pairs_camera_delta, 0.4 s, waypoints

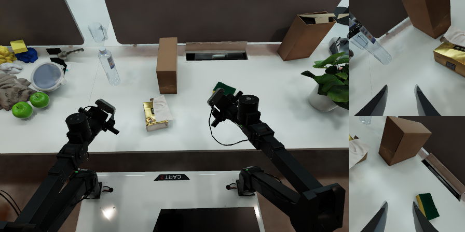R 163 -58 801, -46 -44 77, 64 -76 -6, 35. L -267 -23 807, 26 -57 78, 81 56 15, 35. Camera 835, 0 -51 -86

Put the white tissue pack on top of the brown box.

R: position x=-78 y=-16 z=+38 rotation rx=+0.3 ry=-1.4 rz=-27.5 grip=-1 | L: position x=+42 y=-5 z=+28 rotation rx=-4.1 ry=-2.2 rz=+21.6 grip=+1
